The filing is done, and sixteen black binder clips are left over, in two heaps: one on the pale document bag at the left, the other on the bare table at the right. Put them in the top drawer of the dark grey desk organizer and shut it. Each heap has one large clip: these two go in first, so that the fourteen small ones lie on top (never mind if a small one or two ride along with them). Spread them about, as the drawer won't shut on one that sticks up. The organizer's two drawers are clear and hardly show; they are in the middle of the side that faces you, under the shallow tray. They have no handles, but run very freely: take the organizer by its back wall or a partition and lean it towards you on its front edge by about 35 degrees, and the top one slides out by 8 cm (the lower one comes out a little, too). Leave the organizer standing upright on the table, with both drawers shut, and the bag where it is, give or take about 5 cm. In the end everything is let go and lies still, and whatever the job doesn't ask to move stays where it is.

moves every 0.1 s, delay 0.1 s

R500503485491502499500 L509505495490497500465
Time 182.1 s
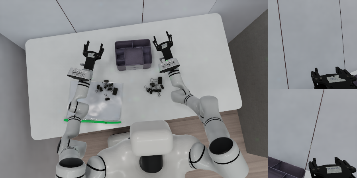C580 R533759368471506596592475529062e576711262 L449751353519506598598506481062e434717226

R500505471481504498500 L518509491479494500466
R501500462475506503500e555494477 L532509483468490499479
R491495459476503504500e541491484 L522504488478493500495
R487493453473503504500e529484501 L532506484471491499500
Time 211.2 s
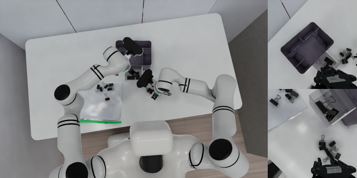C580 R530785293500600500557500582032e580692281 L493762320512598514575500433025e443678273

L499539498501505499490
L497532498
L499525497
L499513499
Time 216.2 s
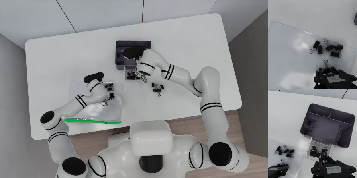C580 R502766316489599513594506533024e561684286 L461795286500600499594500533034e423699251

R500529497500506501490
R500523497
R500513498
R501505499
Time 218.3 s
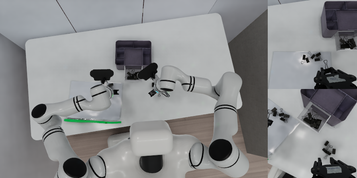C580 R527771294496600504578501563031e581688282 L469768293499598520600500501024e420689257

R501539497497491497500
R502531498498493497500
R501516499499496499500
R501505499
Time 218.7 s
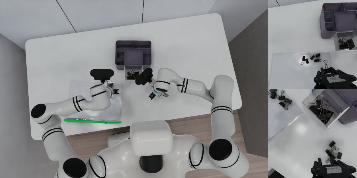C580 R527785293500600500568500573031e578692281 L469768294500598520600500500024e419688257

hold
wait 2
R498501514500490500507
R496503527500480500507
R496504537501478500505
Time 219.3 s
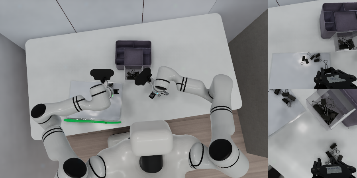C580 R527786296499600499558501581035e577692281 L469767294500598520600500500024e419688257

R496505538501477499500
R497511525500485500500
R498517511500494500500
R499519502
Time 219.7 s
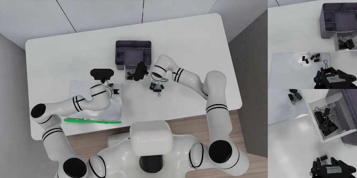C580 R526790308500600500533500594038e570689284 L469767294500598520600500500024e419688257

R499518500
R500510500
R500503499
hold
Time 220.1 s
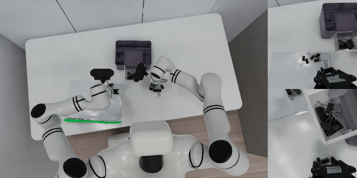C580 R526795308500600500532500595038e568692282 L469767294500598520600500500024e419688257

hold
R499501499500500500478
R499501499500500500478
R500500500500500500487
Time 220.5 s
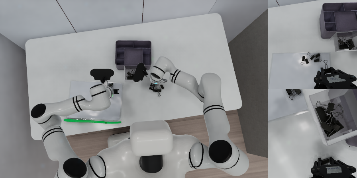C580 R525795308500600500532500595028e567692282 L469767294500598520600500500024e419688257

R500500500500500500491
R492497500500500500491
R484494501500500500491
R482487500500501501490
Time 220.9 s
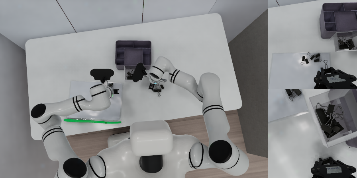C580 R524795308500600500532500595026e566691283 L469767294500598520600500500024e419688257

R486482500500503501490
R493466501503518502490
R497452502506533504490
R497449504507533505490
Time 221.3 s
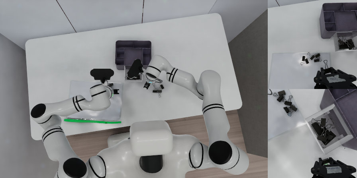C580 R519784309498600503553498585026e566688285 L469767294500598520600500500024e419688257

R494452505507531505490
R483467516507530505490
R473479525507530504490
R467491530506533504490
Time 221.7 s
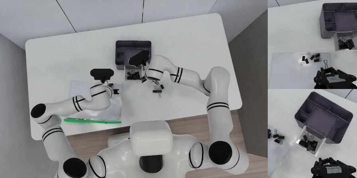C580 R514768314496599515587496549026e568683286 L469767294500598520600500500024e419688257

R465497532506534505490
R473509524505528504490
R481519515504521503490
R492523506501511501490
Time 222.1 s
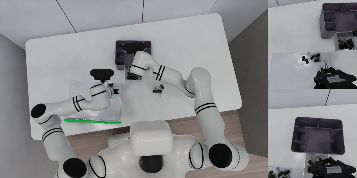C580 R502769325499597525600500505026e553683285 L469767294500598520600500500024e419688257

R497521501
R500512500
R501504499
hold
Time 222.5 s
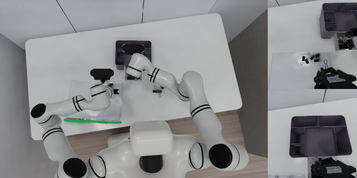C580 R501775326500597526600500499026e548686283 L469767294500598520600500500024e419688257

hold
hold
hold
R500500501500500500514
R500500501500500500507
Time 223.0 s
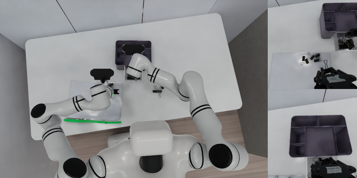C580 R501775326500597526600500500027e548686283 L469767294500598520600500500024e419688257

R503489497500503500500
R506479494499507501500
R519479482496517503500
R531483471494526504500
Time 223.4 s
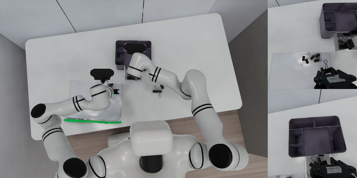C580 R503770324501597524599502489033e551685284 L469767294500598520600500500024e420688257

R542492461492532504500 L511500509
R547498455491536505500e546516495 L521500518
R541508460492531504500e541519490 L538500530
R533514470494526504500 L549501538
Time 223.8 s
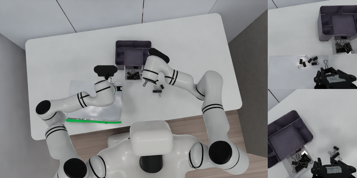C580 R521768308504599512582503443033e566690283 L475768299499598520600501501024e426688261

R521528478494525504500 L548501536
R515538485494526503500 L540502530
R505537490495522503500 L525511519
R502531495496517503500 L516518510
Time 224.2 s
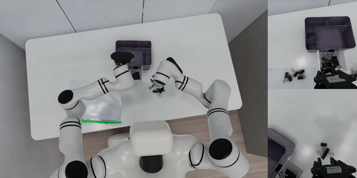C580 R529779301502600503555502416033e575698277 L491769313500598520600500500024e443686269

R499517498497509502500 L505522503
R500506499498503500500 L502521501
R498500500 L500513499
R497500499 L499505498
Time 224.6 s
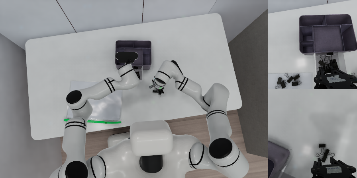C580 R530786300501600500545500411033e575701274 L494776315500598520600500500024e449688269

R498500499
R498500499
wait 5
R510497505 L501500499500500500514
R520493510 L500500499500500500507
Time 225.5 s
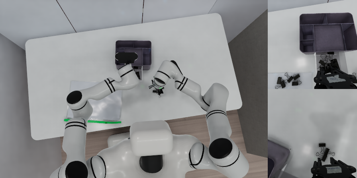C580 R530785300500600499545499411033e575701275 L494777315500598520600500500025e449689269

R526493514
R524495512
R515507507 L500487501500502501500
R508519504 L500475500499505501500
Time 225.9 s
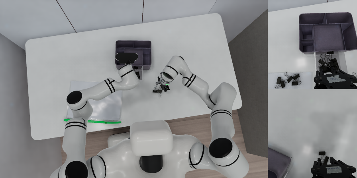C580 R538784304500600500545500411033e580699275 L494776314500598520600500500031e448688269

R503523500 L493473500499511501500
R502522499 L483478497499514502500
R501519499 L461489490498521502500
R502516499 L445497484496528503500
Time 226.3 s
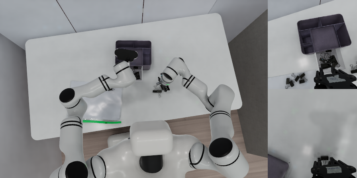C580 R538792305500600500545500411033e579701273 L489767313502598518598502479031e442683270

R502509500 L430501481495530504500
R502504500 L430499480495533503500
L430499481496530504500
L433500482496528504500
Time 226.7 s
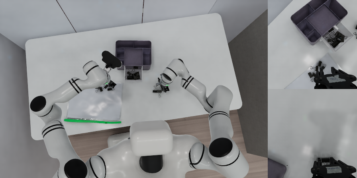C580 R539795305500600499545500411033e578702273 L464767304503600509575504435031e421680262

L451505486497522503500
L465510491498514502500
L484527495497518501500
L493542498497521502500
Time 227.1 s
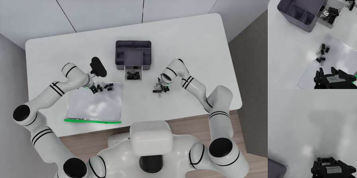C580 R539795305500600500545500411033e578702273 L446771299501600504549503413031e411678256

L501540498497517502500
L502532498497514502500
L502516501499507501500
L503504502
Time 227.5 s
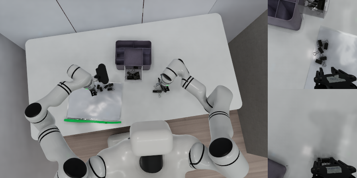C580 R539795305500600500545500411033e578702273 L444785298499600500526500404031e416684257

L501499502
L501499502
L501499502
L501499502
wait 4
R500500500500500500480 L512503504500495500500
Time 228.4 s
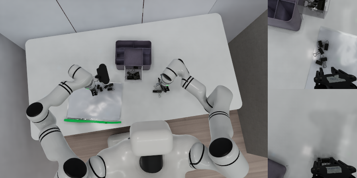C580 R539795305500600500545500411033e578702273 L445785298499600500526501403031e417684258

R500500500500500500480 L524505508500489500500
R500500500500500500489 L524511506500491499500
R500501500500500500490 L516516503499494499500
R507497504500500500490 L506518500499496500500
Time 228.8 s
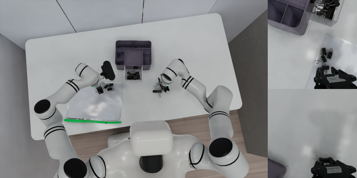C580 R539795305500600500545500411024e579702273 L452788301500600501538501407031e423687260

R514494508500500500490 L503518500
R516487510 L500511498
R512482507 L500504497
R505466505502495501490 L500501498
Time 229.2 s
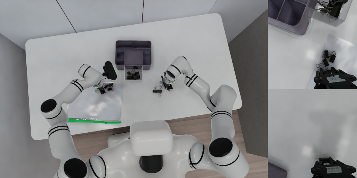C580 R543792307500600499545499411024e582700274 L453793302500600500540501408031e426690261

R500452504504490502490 L499501498
R488453507505489502490 L499501498
R480459509504489501490 L500501498
R462471514504488502490
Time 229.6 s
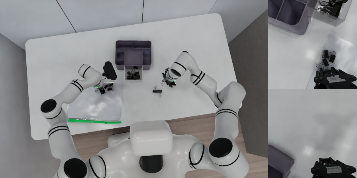C580 R541776309498600503556504417024e585695277 L453793302499600500540500408031e426690261

R452481519504487501490
R440489520504486502490
R435494521505486502490
R435496521505486502490
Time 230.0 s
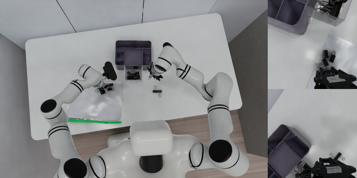C580 R520768317495599509571510430024e570689283 L453793302499600500540500408031e426690261

R436496521504485501490
R448498517503489501490
R459500513503492501490
R478509507502495501490
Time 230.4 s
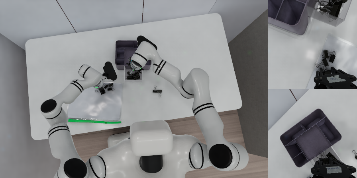C580 R497767325490599514583516447024e549683284 L453793301499600500540500408031e426690261

R487516503501497501490
R497512500
R498503500
hold
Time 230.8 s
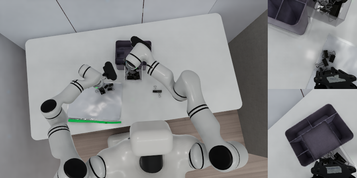C580 R492772326489598515586517451024e543682282 L453793301499600500540500408031e426690261

hold
R498499499
R498499499
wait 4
R500500500500500500514 L499501500500500500481
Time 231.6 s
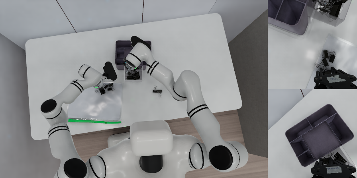C580 R492772326489598515585517451024e543682282 L453793301499600500540500408031e426690261

R500500500500500500508 L500501500500500500481
R507496494499504500500 L500501501500500500489
R513492488498508500500 L500501500500500500493
R532495476497518499500 L500488500500497500493
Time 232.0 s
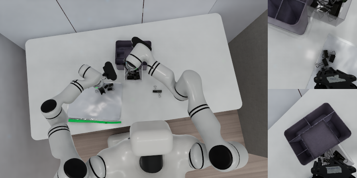C580 R493771324489598514583517447032e546684283 L453794301499600500540500408019e426689261

R544499464495528499500 L500475500500495499494
R551501455494530498500 L502459504501479497500
R552500455494531499500e546520492 L505449507502464496500
R546506460494528499500e540518488 L515455512503465496500
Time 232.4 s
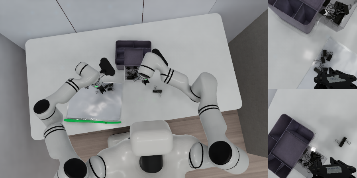C580 R511770309496599509552510415032e562692282 L454782301502600500562499421013e422685261

R541511467495524499500 L523465516502467496500
R529523475496522499500 L538477523502464495500
R522532483496521499500 L549485528502459494500
R510532488496517500500 L555491529502458494500
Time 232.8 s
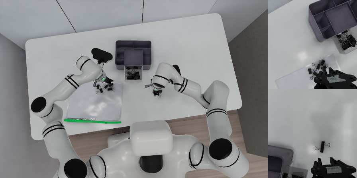C580 R525776297499600504518504402032e574699276 L465770308507600505595495469013e424682264

R505529495497514499500 L556494530502458494500
R501517498498507499500 L557495529502458494500
R502506498 L556494528502458494500
L548497523502466495500
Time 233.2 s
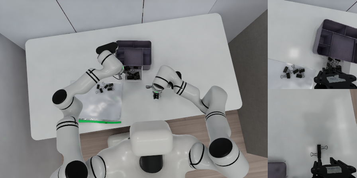C580 R527785295500600500502500400032e574704272 L486768320509599513592487536013e441683270

L540500519502473496500
Re504495505 L523509512501481498500
Re504494505 L513515506501488499500
R502500503 L504511502500493499500
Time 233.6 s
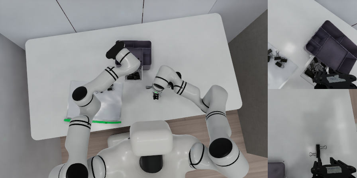C580 R527785294500600499502499400032e574703273 L499770327508598518572482567013e456683272

L503503501
L501499503
L502498502
L502498502
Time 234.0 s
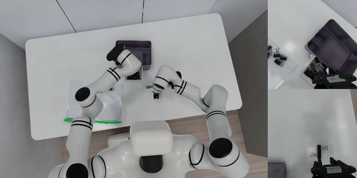C580 R527785295500600500503500400032e575702273 L499772327508598518570482570013e458684271

L502498501
L502498501
hold
hold
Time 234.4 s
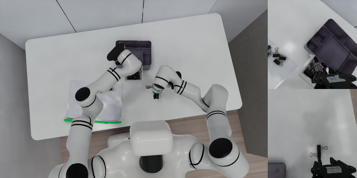C580 R527785295500600500502500400032e575702273 L500771327508598518570481569013e458683271

hold
hold
R513503500500500500520 L493493495499503501540
R525506501500500500520 L486486489498506502540
R523513500500501500512 L467489475497510503529
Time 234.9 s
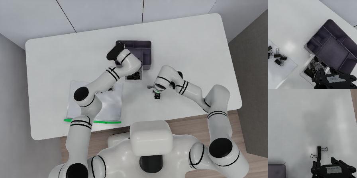C580 R530786295500600500502500400044e577702273 L499769326508598517572482567035e455683271

R511519500 L453494462495513504510
R504520499 L443500455494514505500
R501519499 L443501455494514504500
R499511498 L450509461495512504500
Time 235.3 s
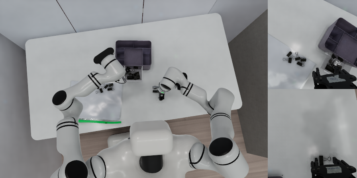C580 R535793295500600500502500400051e581704270 L481767311506599509584490553054e437685268

R500504498 L458515468496511504500
L473527476496510503500
L481537484496509503500
L491536491496507502500
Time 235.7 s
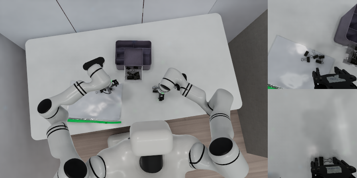C580 R535795295500600500501500400051e580705269 L467775299501600503593498538054e426688261

L497531495497505501500
L500517499499503501500
L499506498
L500501499
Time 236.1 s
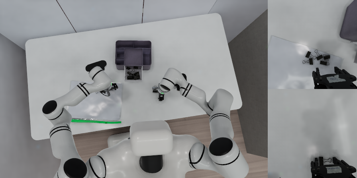C580 R535795295500600500502500400051e580705269 L465784298500600500595500532054e428692260

hold
hold
R500500500500500500478 L492502503500489500479
R500500500500500500478 L483503506500478500479
R500500500500500500486 L470505510499465500487
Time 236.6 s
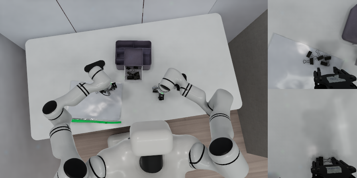C580 R535795295500600500502500400037e580705269 L464784298500600500591500542041e427692260

L463505512499455500500
R500487501501497500500 L461506512500456501500
R499474501501495499500 L465506511500460500500
R494462508503477496500 L478512507500473500500
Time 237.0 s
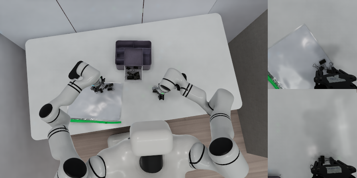C580 R535792295500600500505500400029e580703271 L450786303500600499550500587034e425693258

R488456515506459495500 L488518503500485500500
R484456519507455495500 L499521499499494499500
R486458518507457494500 L499520498
R489468515506468495500 L500511499
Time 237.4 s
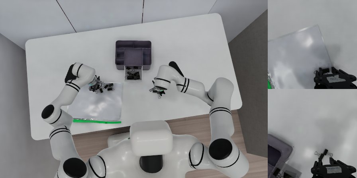C580 R530775300504600509557505418029e577694279 L446793305501600499532500595034e427695257

R493478511504479496500 L501503500
R498489505502490498500
R500496502
R502499500
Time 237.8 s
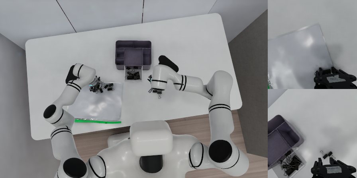C580 R526767303505599515577506437029e574688284 L446795305501600499531501595034e428696257

R502499501
R502499501
R502499501
hold
